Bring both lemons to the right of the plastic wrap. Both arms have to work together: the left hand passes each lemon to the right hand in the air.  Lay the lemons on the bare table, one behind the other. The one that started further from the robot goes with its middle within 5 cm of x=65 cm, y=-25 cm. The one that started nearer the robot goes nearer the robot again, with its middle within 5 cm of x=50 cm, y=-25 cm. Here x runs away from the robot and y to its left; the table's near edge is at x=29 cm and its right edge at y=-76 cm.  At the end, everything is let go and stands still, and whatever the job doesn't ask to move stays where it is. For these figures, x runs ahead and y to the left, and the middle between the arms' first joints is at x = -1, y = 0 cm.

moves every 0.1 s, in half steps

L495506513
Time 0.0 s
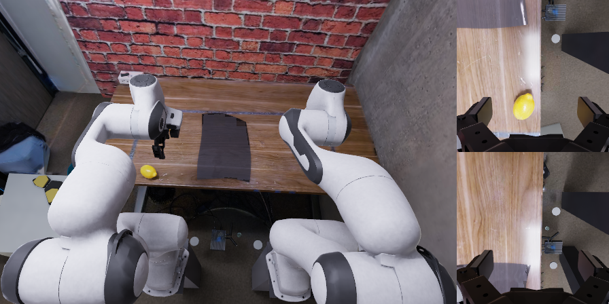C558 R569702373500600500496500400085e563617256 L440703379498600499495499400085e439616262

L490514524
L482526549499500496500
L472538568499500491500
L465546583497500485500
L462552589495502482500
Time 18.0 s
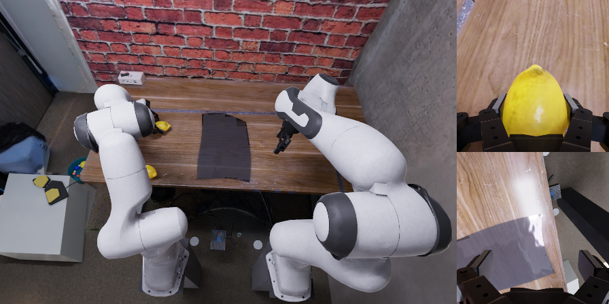C558 R549710388469595493472484405085e566610281 L414769455564576509515500401052e418648363

hold
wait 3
R496502505 L504486499
R491504508 L511472498
R480510521498504504500 L522446492502504499490
R470516530497508509500 L533426487503506498490
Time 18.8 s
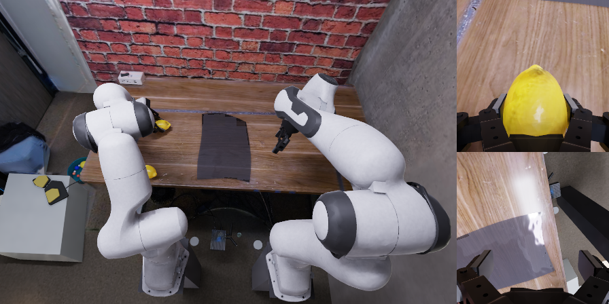C558 R548710389467594493472483406085e565609282 L416765455564576510514501401052e418645361

R462522540493514515500 L546416478509514496490
R458526546491520518500 L558416468514520495490
R455526548489522520500 L569426460520526494490
R455526548488522521500 L578438454522528492490
R454526549488524521500 L585452454523530491490
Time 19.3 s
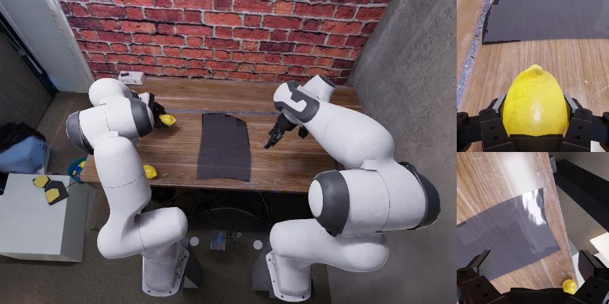C558 R540714396454588492465474410085e565609292 L427752452568573510501513401052e422635354

R455524551488524521500 L589460453523530491490
R456524549488526521500 L590472455525528490490
R456524549488526521500 L590478458525528490490
R456524549488526521500 L588484459526526492490
R455522548486524519500 L588486462527526494490
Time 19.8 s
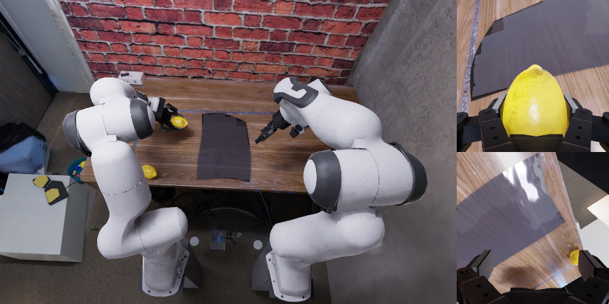C558 R532718404440580495457462418085e565609304 L444747444574567507483529406052e425629349

R455522548486524519500 L589488463527526494490
R455524548485524520500 L588488466527526494490
R455524548486524522500 L588488466527526494490
R457526547485524520500 L587490467527526494490
R456526545486524519500 L587490467528526495490
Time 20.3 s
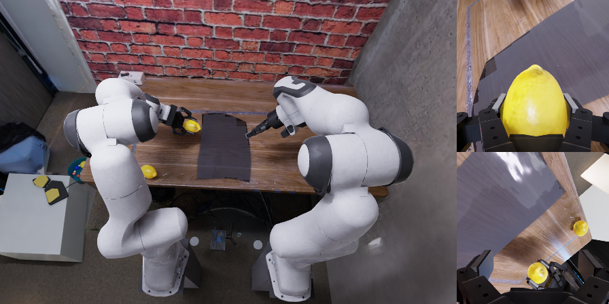C558 R524722412428569499453449428085e564612315 L462744437579561504469546417052e428626346

R455524543486524519500 L588490469528524495490
R452524543488524521500 L588488469528524495490
R451526541488522521500 L588488469527526494490
R448528538488522521500 L588488469527526494490
R449528532488520518500 L581490473527524494490
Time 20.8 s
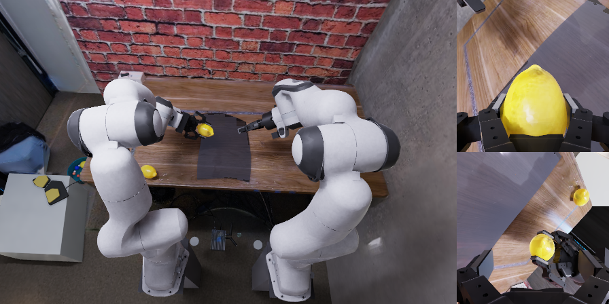C558 R515726419418557506451436441085e563614323 L479742430582557499457561433052e432623343

R460522523492514513500 L561492482521516495490
R465520517494510509500 L551494486517512496490
R469516512497506507500 L545494491513510498490
R471514510498506504500 L542492493512508496490
R474512508 L538494496511508498490
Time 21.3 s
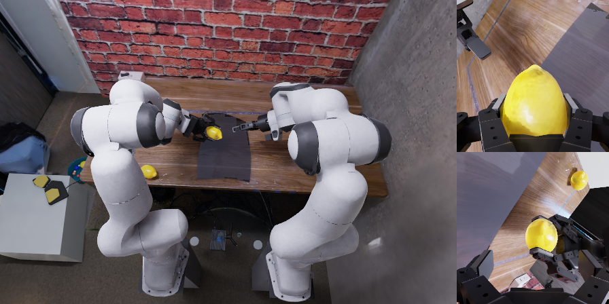C558 R510729422415551510452430447085e561617328 L489741426584555497453568443052e434623342

R477510506500502500500 L530494498509506499490
R482508505 L524496500506502498490
R483508504 L523496501
R485508503 L521496502
R485508503 L523496501503500501490
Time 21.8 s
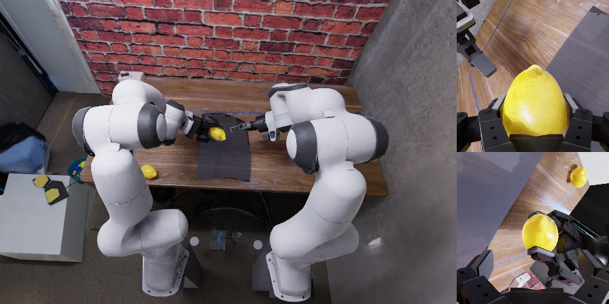C558 R508730422414550511452429448085e561617330 L493741424584554496453570447052e435622342

R485508503502500499500 L523496501
R487508502 L519496504
R489508502 L513496505
R491506501 L509496506
R491504501 L506496508
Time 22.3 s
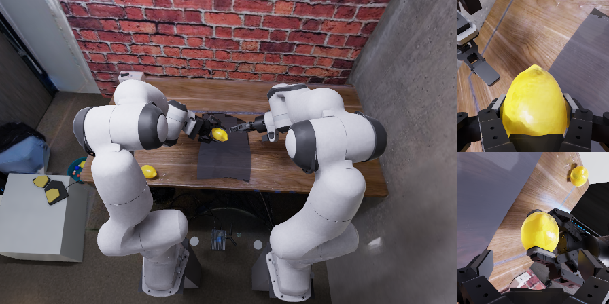C558 R507731422414550511453429448085e561618330 L495741423584554496452570447052e436622341

R491502501 L506498508
R493502500 L506498508
R493502500 L506498508
R497502499 L502498506
L499500506
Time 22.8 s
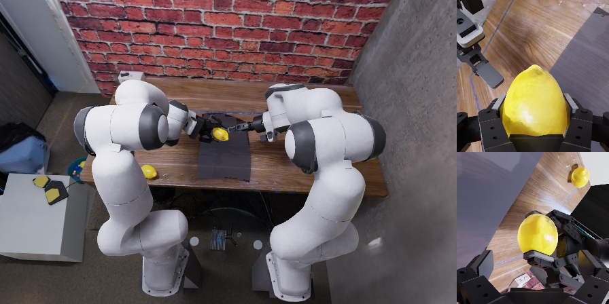C558 R505731422414550511452430447085e560618330 L496740424584554497452570447052e437622341

L499500506
R506500501 L498500504
L501500504
hold
hold
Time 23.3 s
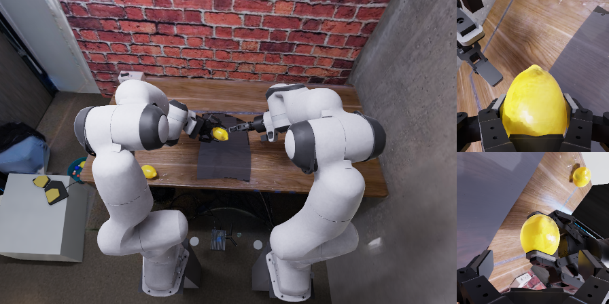C558 R506731423415551511452430447085e560618330 L495740424584555497452570447052e437622341

hold
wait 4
R480508499
R460518501
R442528504
R436536505
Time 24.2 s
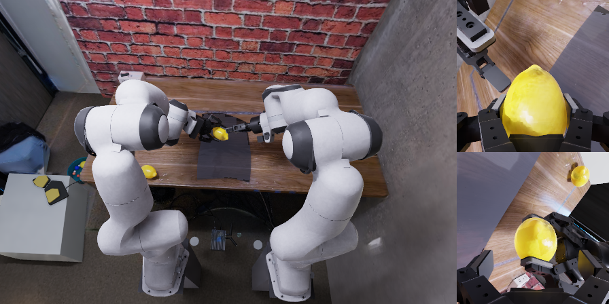C558 R501733422414550511452429447085e558618331 L496740425584555497452570447052e437622341

R440536508
R451530510
R462524512
R472518512
R476514511
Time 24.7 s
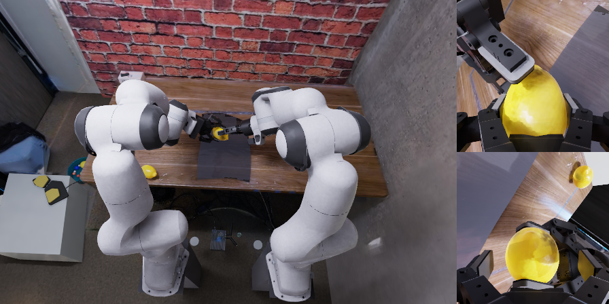C558 R493738422414550510453429447085e555621335 L496741425584555497452570447052e437622341

R478512510
R480512509
R478510508
R481510508
R486508507
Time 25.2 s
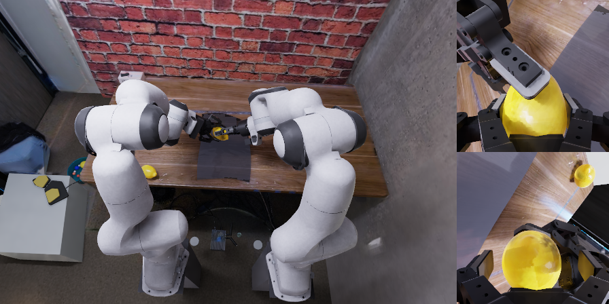C558 R490739423414550510453429447085e554622337 L496741425584554497452570447052e437622341

R490506507
R495504506
R496502505
R496500505
hold
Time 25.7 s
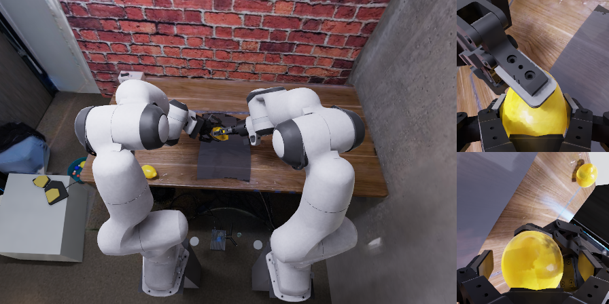C558 R489740423414551511452430447085e554622337 L496741425584554497452570447052e437622341

R502498503500500500460
R506498501500500500460
R507498500500500500460
R504498499500500500460
R503500498500500500460
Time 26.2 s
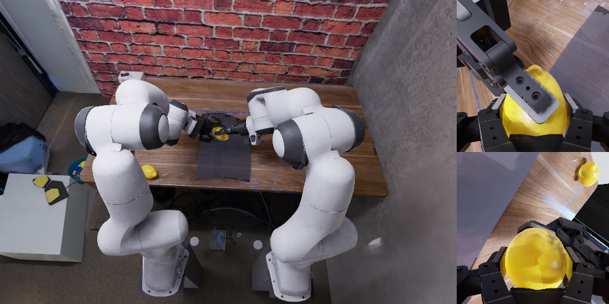C558 R489740424415551512451430447054e554622337 L496741425584554497452570447052e437622341

R499496496498500501460
R499496496498498501460
R499498496498498501460
R499498496498498501460
R499498496
R499498496
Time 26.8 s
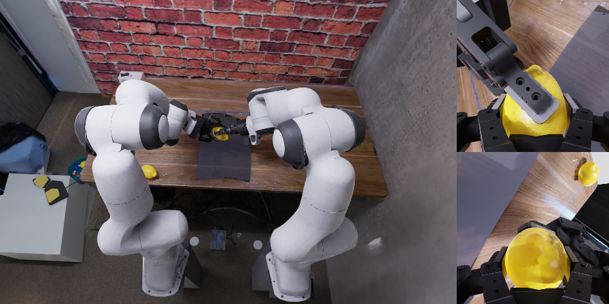C558 R489740424415551512451430447052e554622337 L496741425584554497452570447052e437622341

R499498496 L497498499500500500533
R499498496 L496496498500500500533
R511498495 L484490499500500500533
R525498495 L474484501500500500526
R552498501 L448470499500500500518
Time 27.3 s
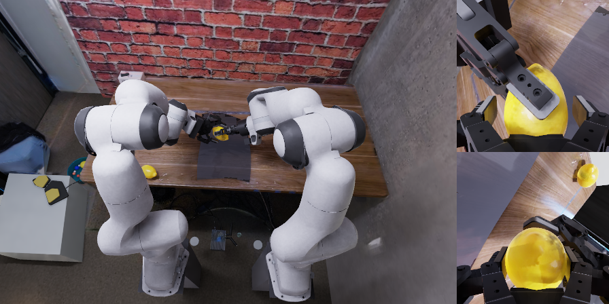C558 R490740424415551511452430447052e555622337 L495740425584554497453571447080e436622341

R571500505 L427460497499500503509
R586502512503500498490 L411458491496500505500
R591504515508498494490 L402460485491498508500
R587504520515496490490 L402468478486496512500
R582504524521492488490 L403478472484494516500
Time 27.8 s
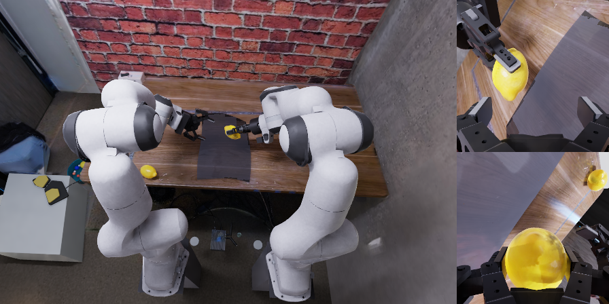C558 R505741427416553512450434444052e559622338 L479734425583555496452568444085e433619337

R578502529523490487490 L406488465482494517500
R577502534524490486490 L407494460481494515500
R578504539524490486490 L408502454480494516500
R577506542526490485490 L407506453480494516500
R578510543525490483490 L408510451480494516500
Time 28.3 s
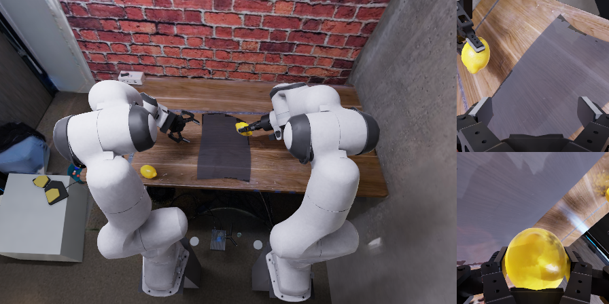C558 R519741432420558515449447433052e562623339 L462734420579561492449557435085e431618334

R579514545525492483490 L409510453480494516500
R581516547525492483490 L409510453480494516500
R582518548526492482490 L409510453480494516500
R583518550525492480490 L411510455481492515500
R584518551525492480490 L411508455481492515500
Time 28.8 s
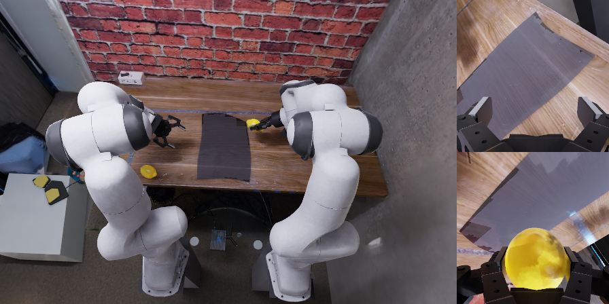C558 R533743439424562519449461423052e565624341 L446737414574566488448544427085e428618333

R582518553525492480490 L412508456480492516500
R582518553527492479490 L410508457480494516500
R584518551526492477490 L411508459480494516500
R584518551526492477490 L409508463481494515500
R584518551524492479490 L409508466481494515500
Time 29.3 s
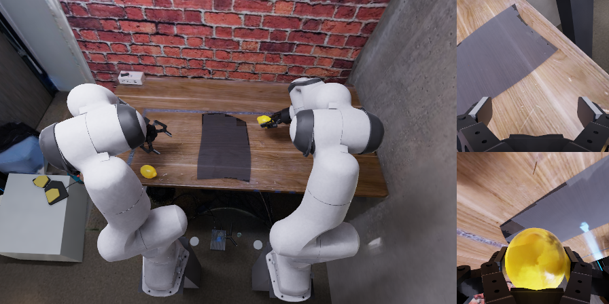C558 R547744446429566525450478416052e567627344 L430740407569571483448531420085e425618332

R584518551525492480490 L409512466480494516500
R584524551525492480490 L408514469479494515500
R583532550527492479490 L408518469479494515500
R576546547522492480490 L409522470479494515500
R569558544519494482490 L406524470479494515500
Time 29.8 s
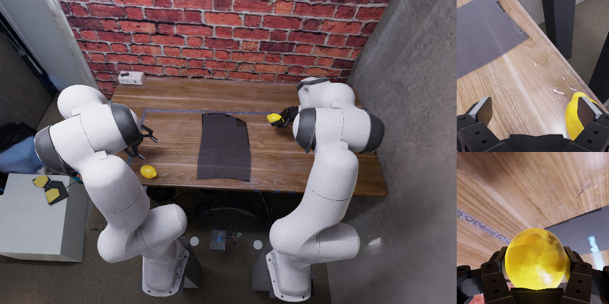C558 R560749453434569530454494412052e571630348 L413742400563574478450517415085e421619332

R555570537513496487490 L409530470479494515500
R543576534509500492490 L416532473480496514500
R530562530505502494490 L438528480484496511500
R519556528507502495490 L453532484486498507500
R514546527507502495490 L464536486488498508500
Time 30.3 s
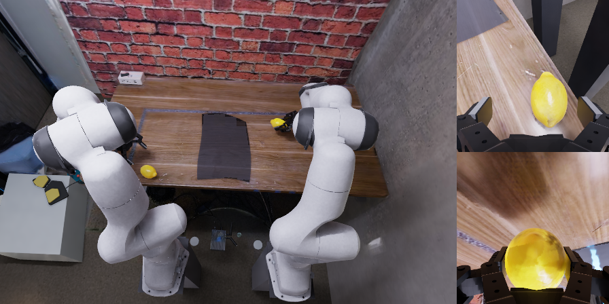C558 R566760454435570530456497410052e573637354 L402746395560576473452506412085e418621335

R510540525507504495490 L469536487490500507500
R509534523507504495490 L472534488492500506500
R510526522507504495490 L473530492493500507500
R509522520507504495490 L478528496496500508500
R511518519507504495490 L483526497497500507500
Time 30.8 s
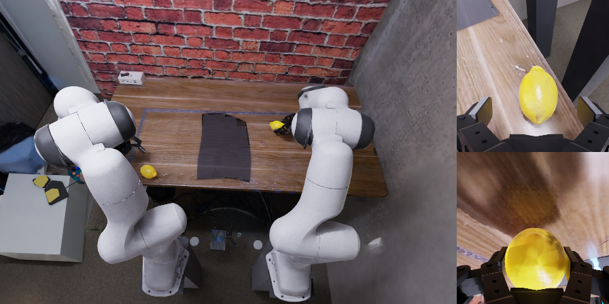C558 R566766455435570530456497410052e573641357 L400751393559575469453502412085e416624338

R511518519507504495490 L487528499499500506500
R511518519507506495490 L488530501500500507500
R509518520507506495490 L488530501500500507500
R508514519505504497490 L489526502500500507500
R510510518505504497490 L489520502500500507500
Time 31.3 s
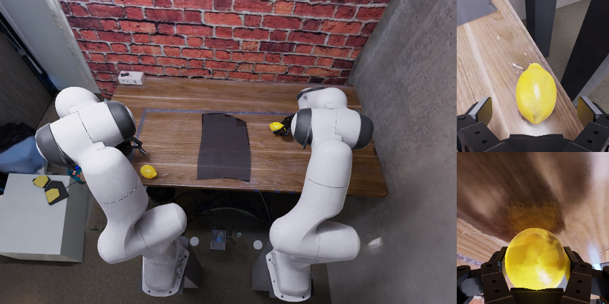C558 R566769455435570530456498410052e574642358 L400754392559574469453501412085e416625339

R510506518505504497490 L491516504502500506500
R510502518507504495490 L489512505502500506500
R510500518507504495490 L489512505502500506500
R510500518507504495490 L489512505502500506500
R507502514505504497490 L492510503502500506500
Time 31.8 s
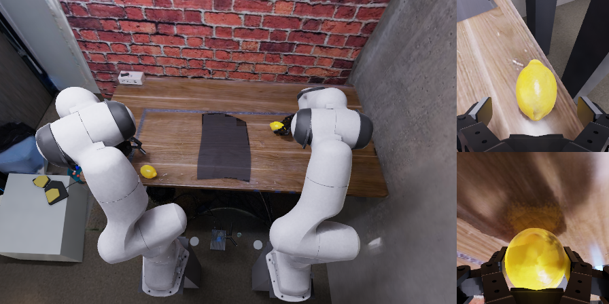C558 R567769457436570532455500411052e574643359 L399755393558575469453501412085e415625340

R504502509 L496508501
R502504503 L499504498
hold
hold
hold
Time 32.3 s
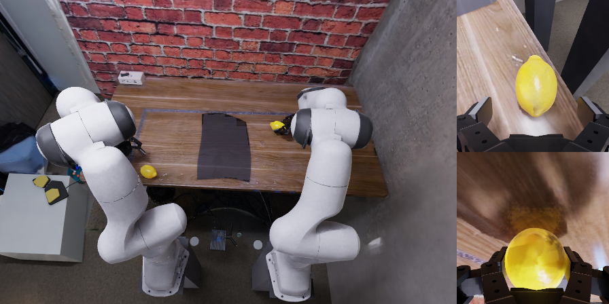C558 R567769458437570533454501411052e574643359 L398756393557576469453500412085e415625340

hold
hold
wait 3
R500498500500500500533 L518520490
R502498499500500500533 L531538481
R502498499500500500533 L542548476
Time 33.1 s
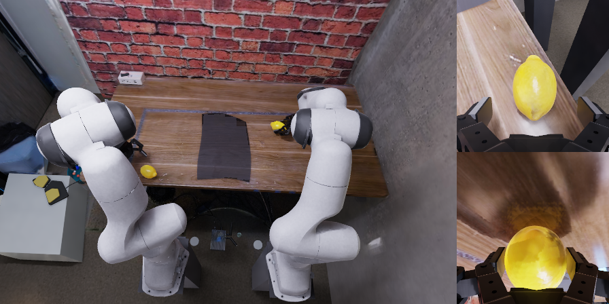C558 R567769458437570533454501411064e574643359 L400759391556577469453499412085e416625340

R502498499500500500525 L534538482
R502498499500500500517 L530534487
R502498499500500500509 L525530495
L525530497
L525528497
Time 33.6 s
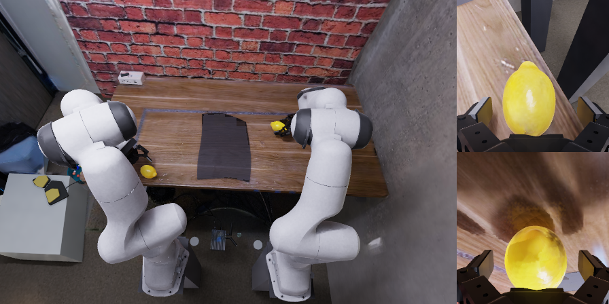C558 R567769458437570533454501411085e574643359 L405764387555577468452498412085e416625340

L524528500
L521526502
L519524504
L519522504
L518522505
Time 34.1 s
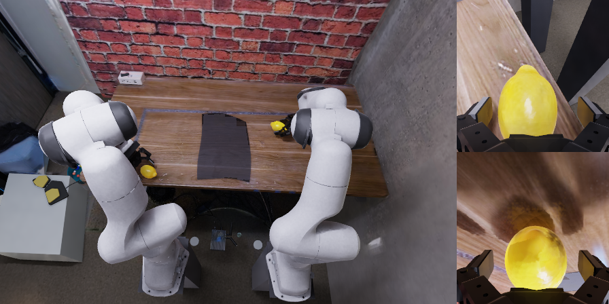C558 R567769458437570533454501411085e574643359 L407767385556577468453497412085e416626341

L515518507
L513514508
L510510510
L508508512
L508508512
L508508512
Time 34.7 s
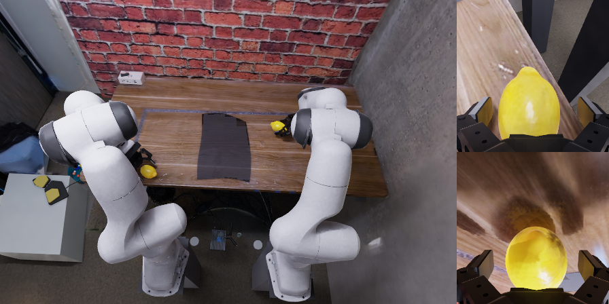C558 R568769458437570533454501411085e574643359 L408768386556577469453498412085e416626341

L504508509502502496460
L499504506501502497460
L495502503500500500460
L493500505500500500460
L493498505500500500460
